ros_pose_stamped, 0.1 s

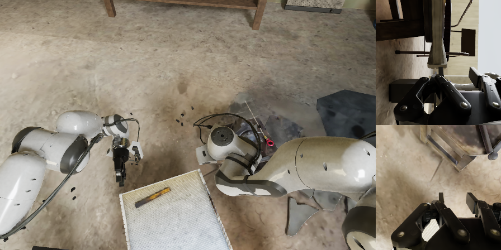R 465 -138 99, 21 -6 -98, -47 -88 -5, 48. L 350 288 53, -96 -27 1, 1 -2 100, 54. Camera 35 -45 978, 58 5 -81, 9 -100 0
right_pose: {position: {x: 0.4647, y: -0.1383, z: 0.0991}, orientation: {x: 0.964, y: -0.244, z: 0.110, w: 0.004}}
right_gripper: {position: 0.0483}
left_pose: {position: {x: 0.3498, y: 0.2879, z: 0.0526}, orientation: {x: 0.565, y: -0.420, z: -0.434, w: 0.561}}
left_gripper: {position: 0.0543}

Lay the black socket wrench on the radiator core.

right_pose: {position: {x: 0.4997, y: -0.2200, z: 0.1128}, orientation: {x: 0.979, y: -0.145, z: 0.144, w: 0.007}}
right_gripper: {position: 0.0542}
left_pose: {position: {x: 0.3500, y: 0.2880, z: 0.0525}, orientation: {x: 0.565, y: -0.421, z: -0.435, w: 0.561}}
left_gripper: {position: 0.0533}
